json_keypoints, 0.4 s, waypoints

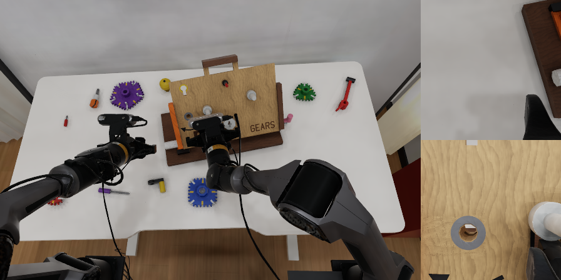R 403 44 145, 88 19 -43, 21 -98 0, 16. L 327 241 168, 57 -2 -82, -2 -100 1, 30. Camera 14 -10 873, 41 6 -91, 2 -100 -6
{"right": {"points": [296.7, 21.6, 196.4, 399.0, 61.8, 144.9, 406.5, 26.4, 144.8]}, "left": {"points": [258.8, 242.9, 266.4, 326.3, 215.9, 167.7, 327.5, 265.5, 167.4]}}

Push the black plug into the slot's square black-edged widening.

{"right": {"points": [300.2, 21.1, 196.2, 403.8, 53.4, 144.0, 407.9, 33.8, 143.9]}, "left": {"points": [259.0, 242.8, 266.2, 326.2, 215.2, 167.4, 327.5, 265.6, 167.0]}}
